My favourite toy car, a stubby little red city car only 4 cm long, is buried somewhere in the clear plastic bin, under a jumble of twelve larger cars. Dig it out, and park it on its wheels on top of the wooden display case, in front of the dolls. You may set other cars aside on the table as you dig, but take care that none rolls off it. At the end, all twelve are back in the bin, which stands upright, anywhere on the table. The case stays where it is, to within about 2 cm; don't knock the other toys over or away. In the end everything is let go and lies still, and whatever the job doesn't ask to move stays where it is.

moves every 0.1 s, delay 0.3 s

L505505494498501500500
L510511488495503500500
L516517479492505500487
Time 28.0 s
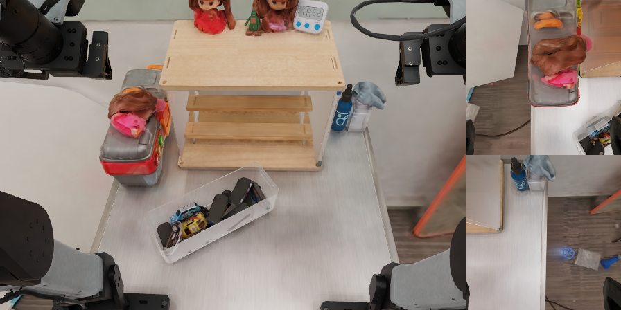C552 R573592356501589546600500498098 L436592362502587549600499496098

L521518473492506501487
L520515473493505501493
L520515472493504501489
L520518472492504501489
L520519471492504502495
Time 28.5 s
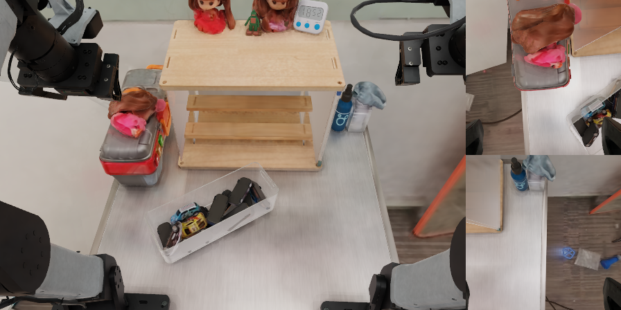C552 R573592356501589546600500498098 L442600355506592538599497490086

L520520472492504502491
L519520471493504502491
L514515478495502501500
L514515479495502501492
L516518478494503502492
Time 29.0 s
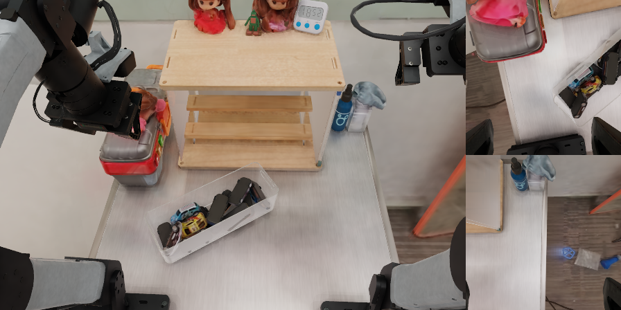C552 R573592356501589546600500498098 L452610342508597523598497478068

L518522477492504502489
L517522479491503503493
L518526483490502504489
L519531486489502504492
L516528492490501504500
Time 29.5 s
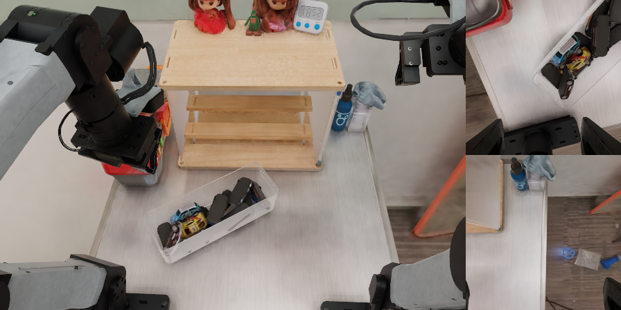C552 R573592356501589546600500498098 L460619333508599510595496470054

L513527495492501503490
L512525497494502502490
L511525497494502502495
L510521497494502502500
L509516498495502501500
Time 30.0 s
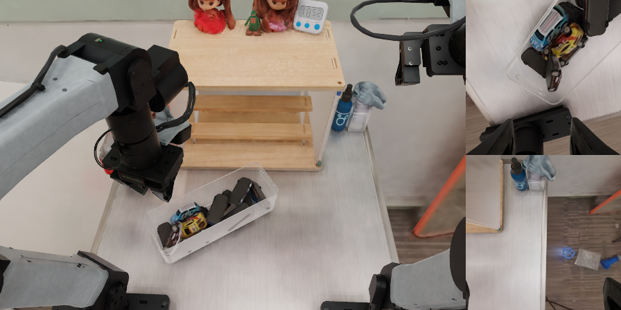C552 R573592356501589546600500498098 L465630329502600496594497465039

L507513497496501500495
L507511497497501500494
L506510496
L506509497498501499500
L506508497498500499500
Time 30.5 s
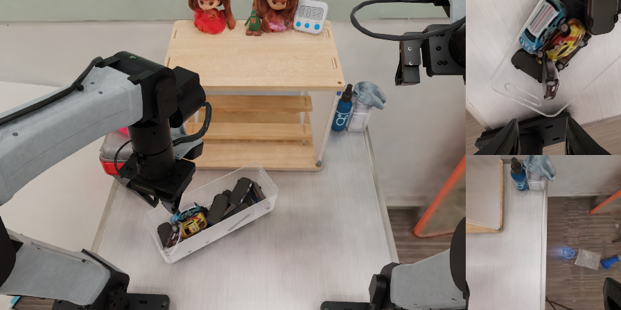C552 R573592356501589546600500498098 L467638328498599489592498461034

L506508497497501499500
L506507497
L506505498
L505502498
L505501499
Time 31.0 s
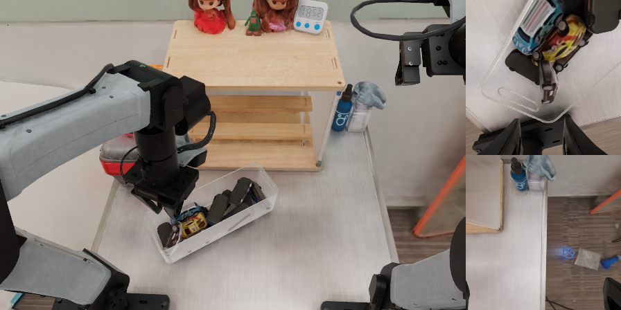C552 R573592356501589546600500498098 L468641327497599486592497460032

L505501499
L505501499
L503501499
L502501499
hold
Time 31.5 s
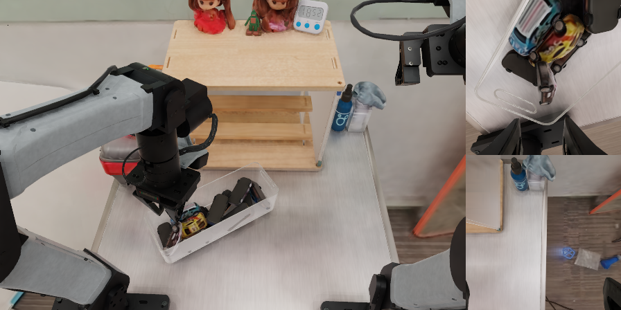C552 R573592356501589546600500498098 L469642327497599486591497459032

hold
hold
hold
L500508500
L500516498
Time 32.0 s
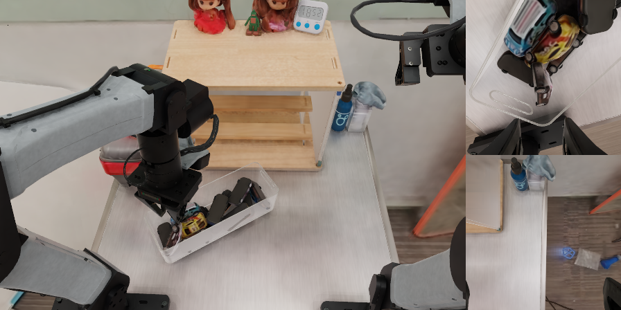C552 R573592356501589546600500498098 L469642327498599485591496460032

L500521496499500500500
L499522495499499499500
L500514497
L499512496
L500512498
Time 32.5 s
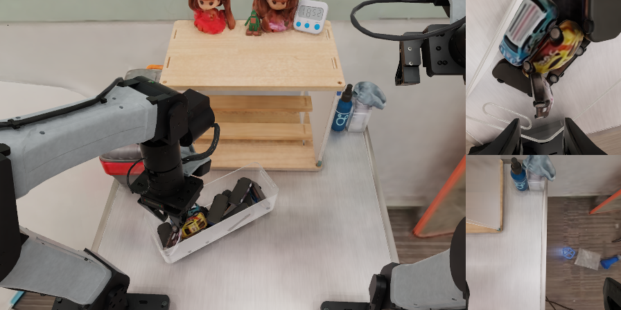C552 R573592356501589546600500498098 L470649326499599486591495460032

L499511497
L499510497
L500508499
L500508499
L500506499
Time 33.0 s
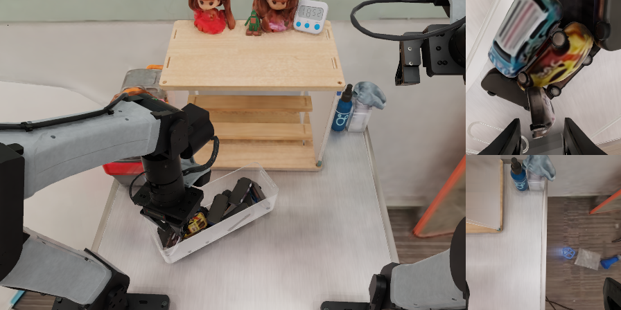C552 R573592356501589546600500498098 L470654325500599485592494460032

L499506498
L499507498
L499506498
L500504499
hold
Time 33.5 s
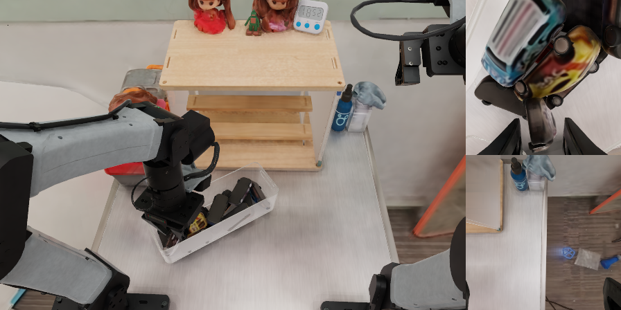C552 R573592356501589546600500498098 L469657325500599485592494460032

hold
hold
hold
L500500499500501500495
L499500499500501500495
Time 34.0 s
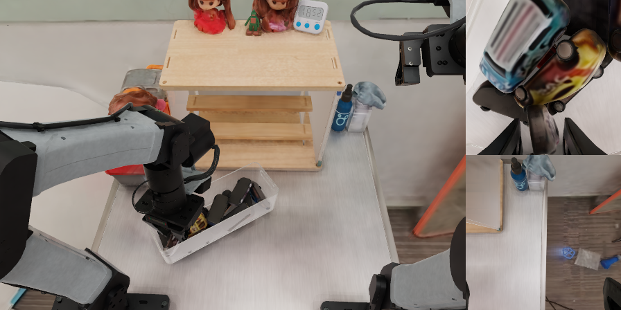C552 R573592356501589546600500498098 L470658325500599485592494461032

L500500500500500500494
L500499501500500500494
L500499501500500500494
L500499501500500500494
L500499501501500500495
L500499501501500500495
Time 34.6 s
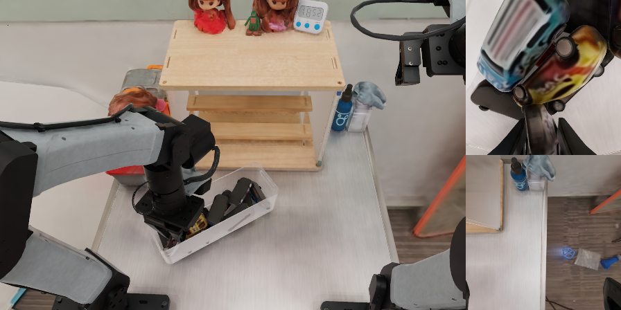C552 R573592356501589546600500498098 L469658324500599485592494460023

L504489508502500499507
L507478515504500498500
L508470517504500498500
L507468516504500498500
L505464512504500498500
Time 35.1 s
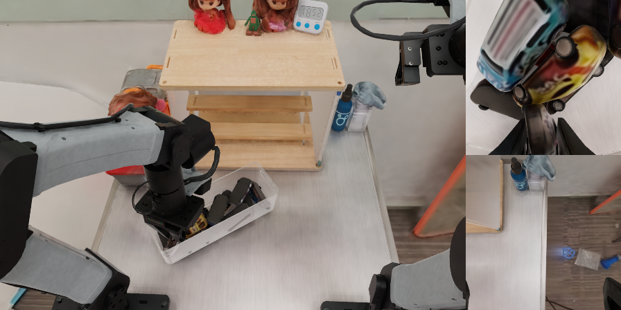C552 R573592356501589546600500498098 L470657325500599485592494460022

L506458511504501498500
L510464513504494497500
L513472515505488496500
L515482514503481495500
L517487514501476495500
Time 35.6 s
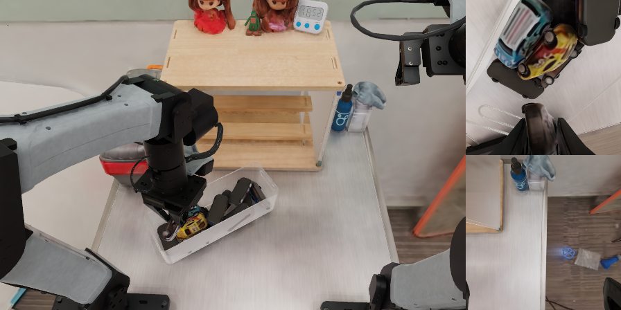C552 R573592356501589546600500498098 L472644328500599485592494461022

L520490515500473495500
L522491516501472495500
L523491518502471495500
L524490517501471495500
L524490517501471494500
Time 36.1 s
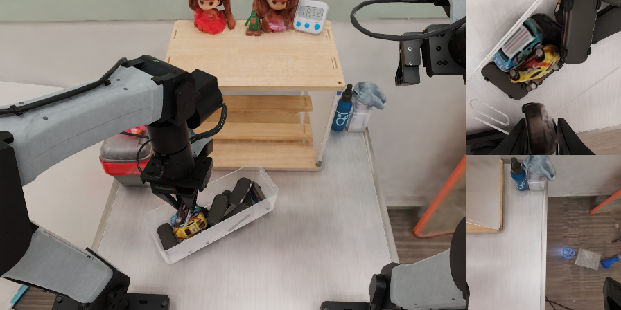C552 R573592356501589546600500498098 L477641331507599487599491485022

L525490517501471494500
L524490516502471495500
L524490516502471495500
L524490516502471495500
L523490517501470495500
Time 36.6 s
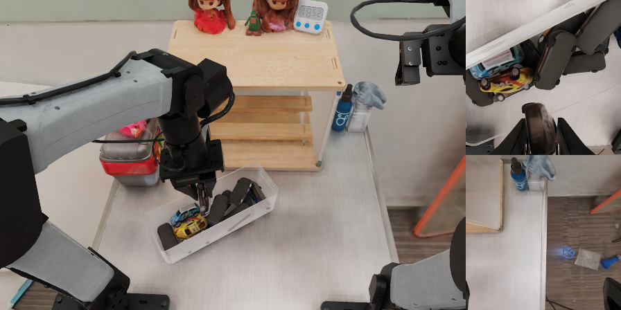C552 R573592356501589546600500498098 L485640336515599492597487519022

L523490517501470495500
L523490517502470495500
L523489517502471496500
L522489518503471496500
L521490520503470497500
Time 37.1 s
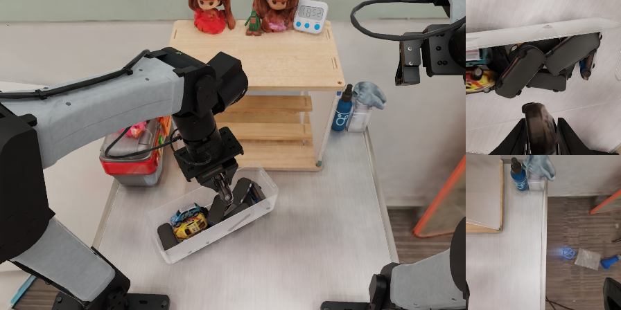C552 R573592356501589546600500498098 L493640340520598499586483547022

L519491520504470498500
L518492520504469498500
L516493519505469498500
L513498517504471499500
L510503516504474500500
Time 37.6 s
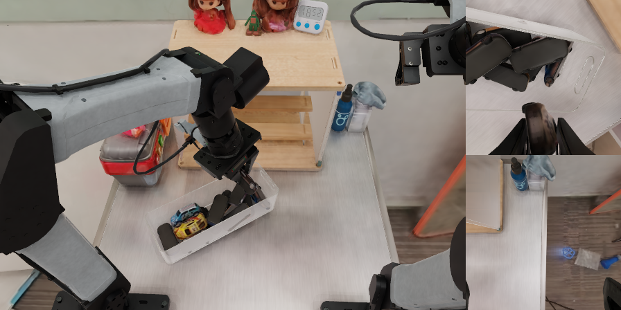C552 R573592356501589546600500498098 L503639344523597507563479575022

L506507513503481501500
L502508510503488501500
L499508507502493502500
L497510503501496503500
L496513502500497503500
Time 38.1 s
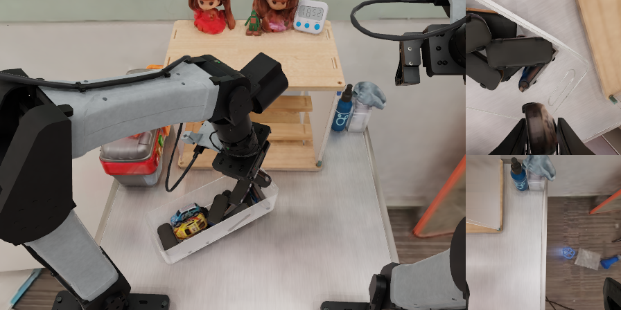C552 R573592356501589546600500498098 L508641348521597515543477588022

L496513501500498503500
L496513501501498503500
L496511501501498503500
L496507501501499503500
L497505501
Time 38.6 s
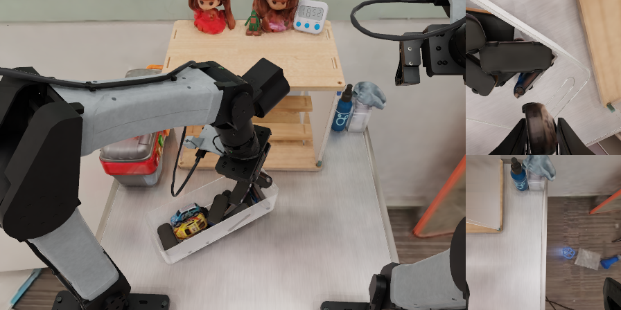C552 R573592356501589546600500498098 L508645349520597515539477589022

L497503502
L497503502
L497503502
L498503502
L498502501
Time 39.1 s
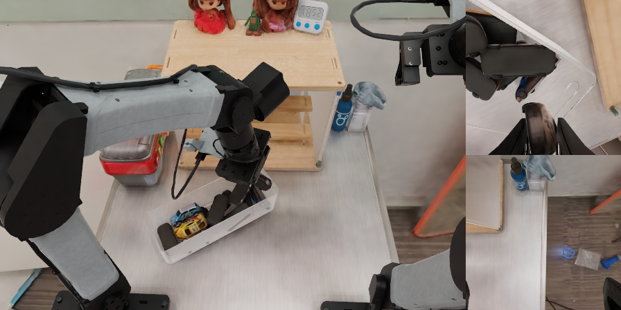C552 R573592356501589546600500498098 L508646348520597515539478589022

hold
hold
hold
hold
L501507500
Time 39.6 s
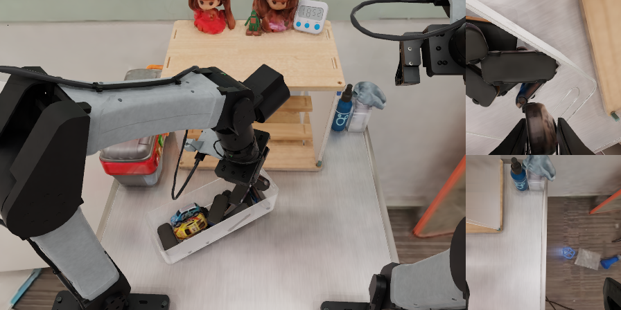C552 R573592356501589546600500498098 L507646349518597516539478589022

L501512500
L500513499
L499513499
L500511500
L499510499
L499508499
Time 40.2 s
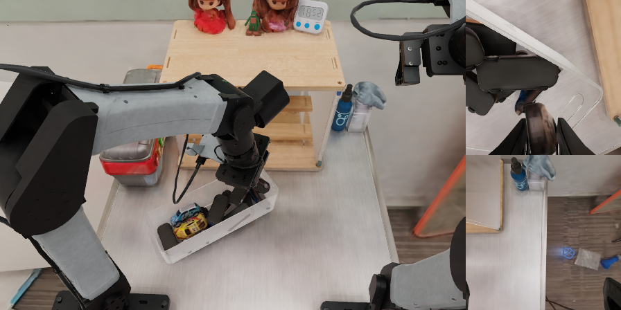C552 R573592356501589546600500498098 L507650349518597517539477589022

L499507500
L500508500
L499509499
L499507499
L499503500
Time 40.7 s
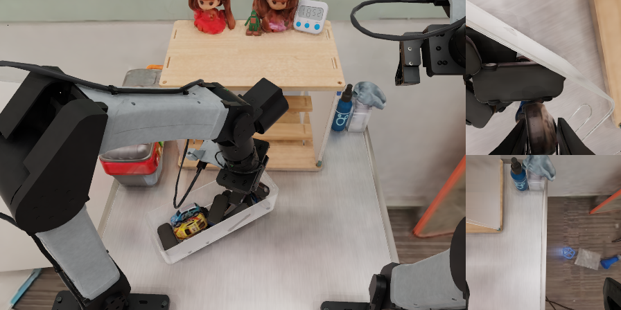C552 R573592356501589546600500498098 L507653349518597517539477589022

L500501500499500500514
L500501500499500500510
hold
hold
hold
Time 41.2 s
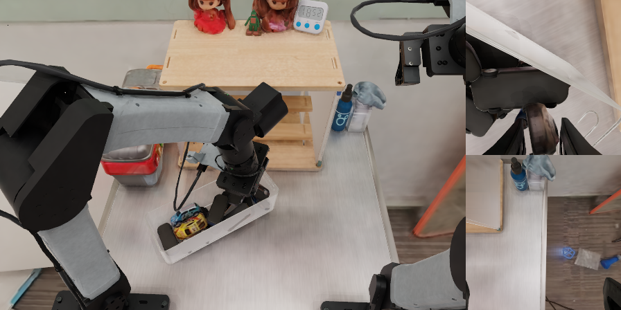C552 R573592356501589546600500498098 L507655349518597517539477589034

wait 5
L504486504502500498500
L508474508503500497500
L509465509504500496500
L510461509504501496500
L501460502503505499508
L496457499503508500508
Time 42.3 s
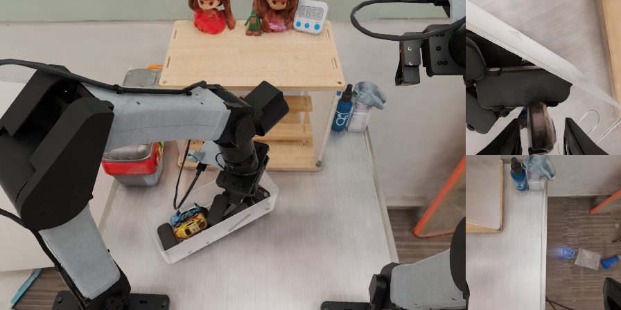C552 R573592356501589546600500498098 L507653349517597516539479589033

L486466492503511501515
L479477487503512502511
L471488482501513503506
L475495485501509503500
L472497483501510504512
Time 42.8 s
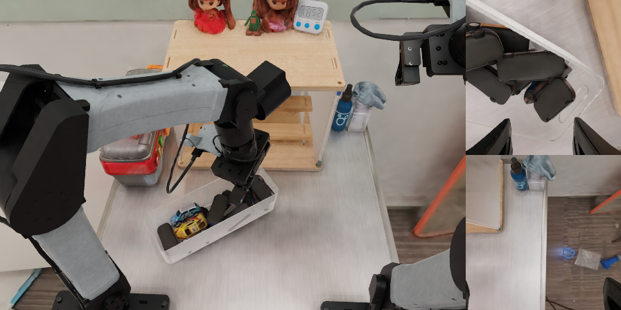C552 R573592356501589546600500498098 L504644346513598512546483587048

L468496481501512505512
L464495479501512506506
L466497483503513505511
L469501486503512505511
L471503488503511506506
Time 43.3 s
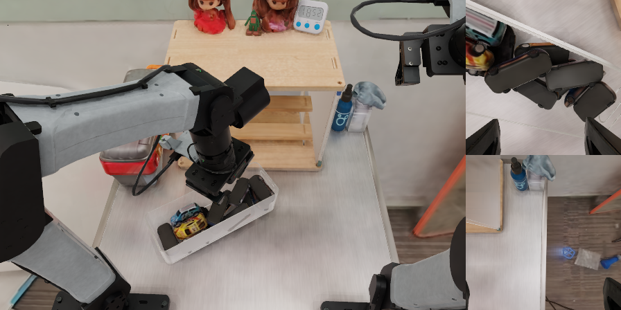C552 R573592356501589546600500498098 L492642337508599508558488580062

L475503490503509505500
L479502493503508504500
L481502495503506504506
L484502496503505504506
L485503496503504504500
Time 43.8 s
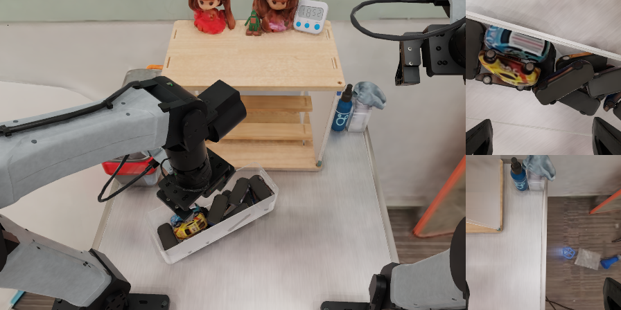C552 R573592356501589546600500498098 L483643332505600508568491573073

L485502496503504503500
L486502497503504503500
L486502497503504503500
L488502498502503503500
L490500500502502502500
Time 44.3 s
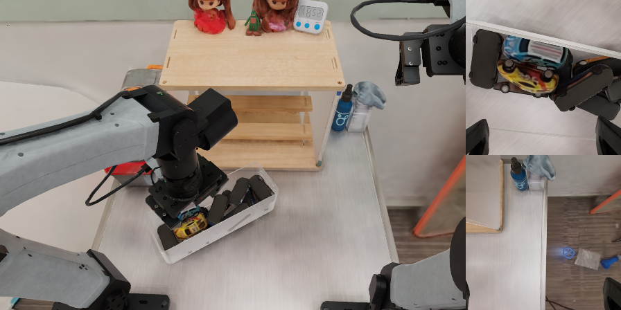C552 R573592356501589546600500498098 L479645330503600508572492569078

L492499501502501502500
L493499500502501502500
L493499500502501502500
L493499500503501502500
L494499500
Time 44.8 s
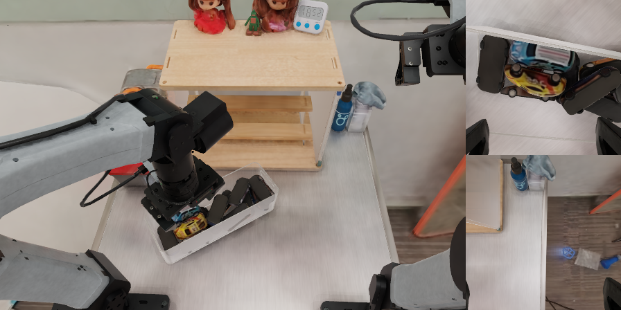C552 R573592356501589546600500498098 L478645329502600508573493568078

L496499501
hold
hold
hold
hold
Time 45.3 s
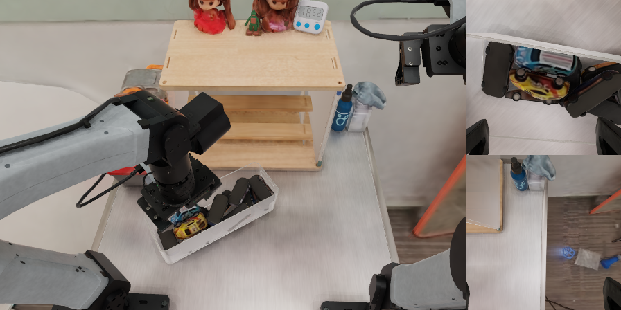C552 R573592356501589546600500498098 L476645330501599511574492567078

L499509501499503501500
L499516502498507502500
L499523503498509503500
L500525504498510503500
L500518502499507503500
L500516502499505502500
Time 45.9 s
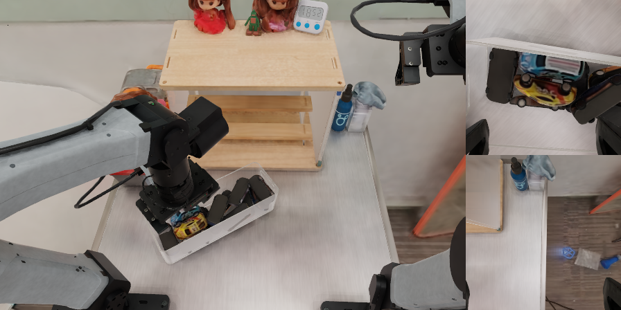C552 R573592356501589546600500498098 L475649330499600510577494564078

L502515504
L501514502
L501513502
L501511502
L501512502
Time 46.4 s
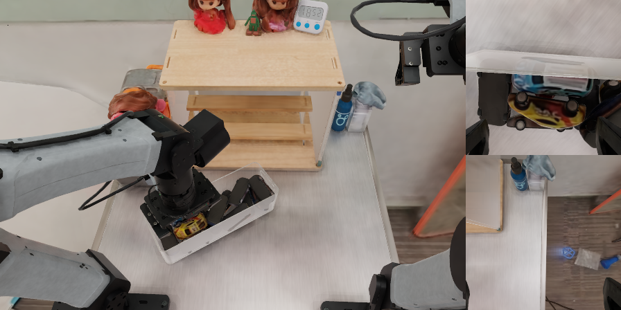C552 R573592356501589546600500498098 L475655330498600509581496559078

L501510502
L502509502
L502510502
L501510502
L501507502
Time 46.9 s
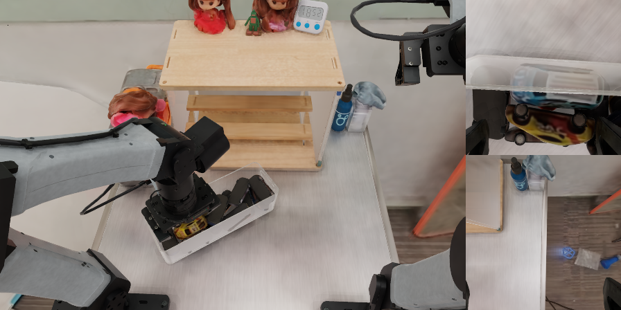C552 R573592356501589546600500498098 L474659330498600509581497559078

L502504502
L502503502
L502503502
L502503502
L501502501
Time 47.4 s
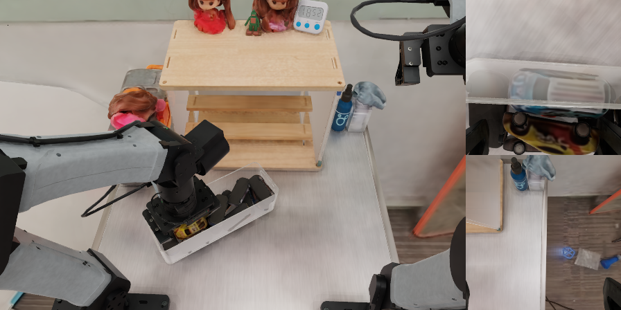C552 R573592356501589546600500498098 L474661330497600509581497559078

hold
hold
hold
hold
L501500500500500500495
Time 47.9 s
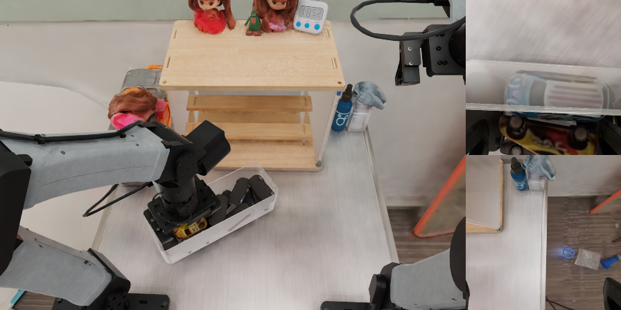C552 R573592356501589546600500498098 L474661331497600509581497559078

L501500500500500500495
L501500500500500500494
L501499500500500500494
L501499500500500500494
L501499500500500500494
L501499500500500500494
L501499500500500500494
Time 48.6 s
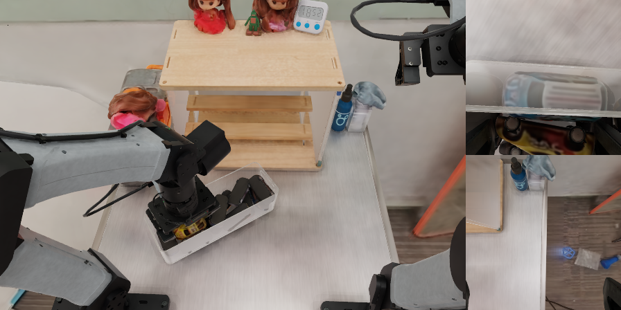C552 R573592356501589546600500498098 L474662331497600508581497559069

L501499500500500500495
L500499500500500500495
L503488505502500498507
L507477509504500497500
L508467509504500496500
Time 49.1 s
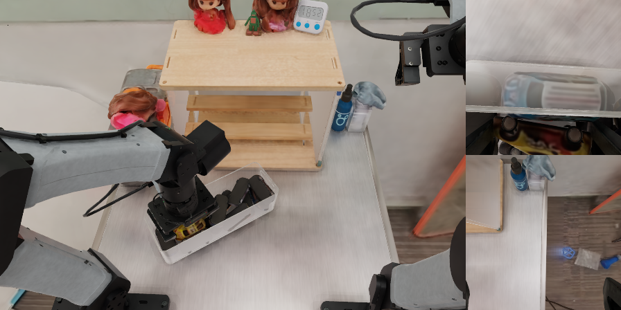C552 R573592356501589546600500498098 L474662331497600508581497559065

L508461509505500496500
L507454508505500496500
L508449508504500496500
L521458514504499497500
L533470519504499498500
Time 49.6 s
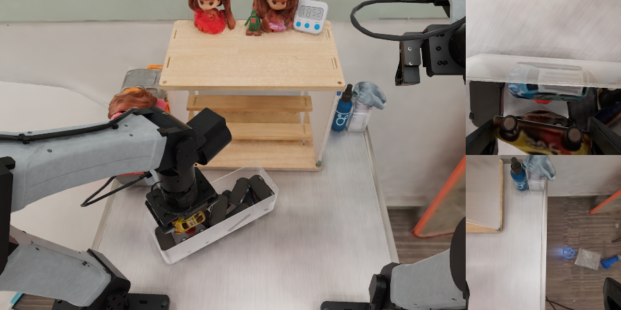C552 R573592356501589546600500498098 L475654331497600508581498559065

L539486519501498500500
L539495518500497502500
L540497518500497502500
L528496513501497501500
L528500513501497501500
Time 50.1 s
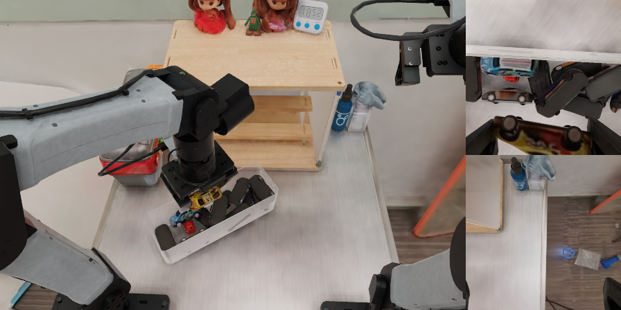C552 R573592356501589546600500498098 L485642337497600509581497558065

L529502513501497501500
L528503513
L516509506500498501500
L508511502
L504513500501499501500
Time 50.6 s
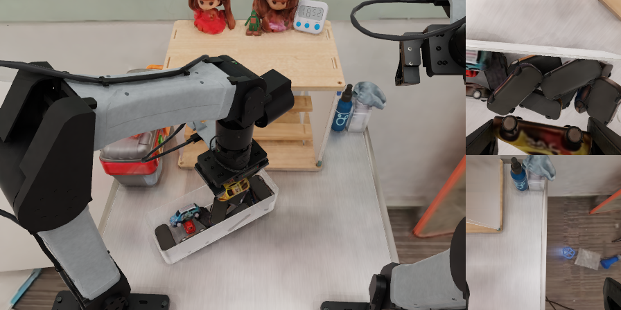C552 R573592356501589546600500498098 L498645343493600506580502559065

L501515497
L497517494498499503500
L497515494498499503500
L498511495
L499511496
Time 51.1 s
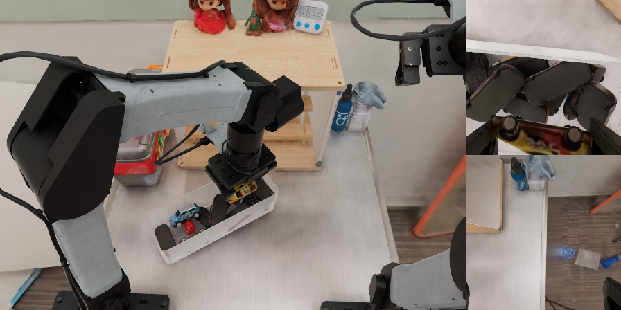C552 R573592356501589546600500498098 L499649344492599507580502560065

L499512496
L499513496
L498512496
L498509496
L498506496
